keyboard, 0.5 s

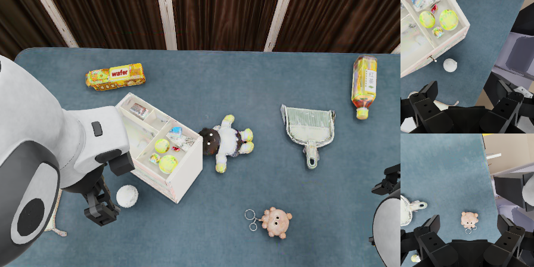R 319 567 74, -2 100 -4, -28 -4 -96, 85. L -165 527 117, 8 100 -4, 38 -7 -92, 85. Camera 855, 0 92 38, 100 0 0

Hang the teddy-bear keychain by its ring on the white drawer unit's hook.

R> a1 L> d71 r10 s2 k4 q20 l2
